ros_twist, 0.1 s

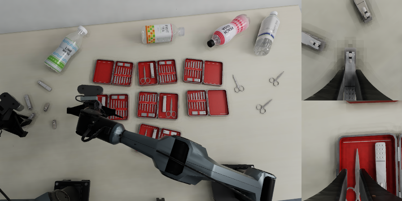R 317 216 38, 42 23 -88, -8 -95 -29, 16. L 291 489 23, 13 -16 -98, -68 -73 3, 13. Camera 156 -4 702, 24 -1 -97, -9 -100 -1

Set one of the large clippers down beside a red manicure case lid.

right_twist: {linear: {x: -0.006, y: -0.143, z: 0.049}, angular: {x: -0.07, y: 0.16, z: -0.15}}
right_gripper: {position: 0.016}
left_twist: {linear: {x: -0.013, y: -0.119, z: 0.081}, angular: {x: 0.04, y: -0.03, z: -0.02}}
left_gripper: {position: 0.000}
